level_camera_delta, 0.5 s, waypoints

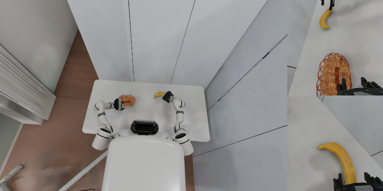R 270 1395 711, -11 79 60, 64 -40 65, 60. L -177 1388 608, 49 79 36, 3 39 -92, 44. Camera 1468, 1 89 46, 100 -2 0

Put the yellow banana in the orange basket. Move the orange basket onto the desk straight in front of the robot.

R511530511497518515490 L515525511500501501492
